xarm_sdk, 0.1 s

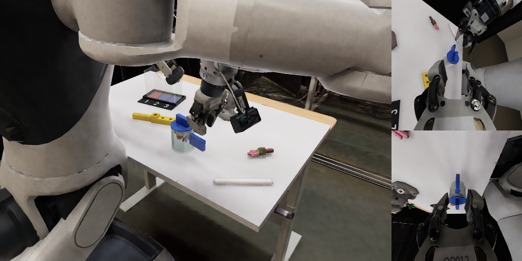R 271 -158 102, 4 25 -97, -99 15 0, 38. L 336 -5 178, -26 -86 -44, -78 -7 62, 44. Camera -253 -539 490, 67 52 -53, 61 -79 0
right.set_servo_cartesian([270.7, -157.7, 102.4, -179.9, 14.8, -98.8])
right.set_gripper_position(259)
left.set_servo_cartesian([336.3, -5.5, 177.6, 125.6, -40.8, -42.1])
left.set_gripper_position(295)

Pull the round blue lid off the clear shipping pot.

right.set_servo_cartesian([270.7, -157.7, 102.4, -179.9, 14.9, -98.7])
right.set_gripper_position(268)
left.set_servo_cartesian([324.2, -17.2, 170.7, 134.9, -44.4, -52.5])
left.set_gripper_position(288)
